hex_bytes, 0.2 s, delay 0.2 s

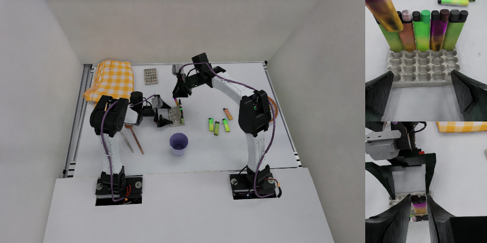R -29 760 553, -90 41 -11, -9 6 99, 22. L -55 890 513, 98 17 14, 14 0 -99, 90. Camera 917, 1 88 47, 100 -2 0

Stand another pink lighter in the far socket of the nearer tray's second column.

7948088108067FA802EB08008057FF80B80180410F
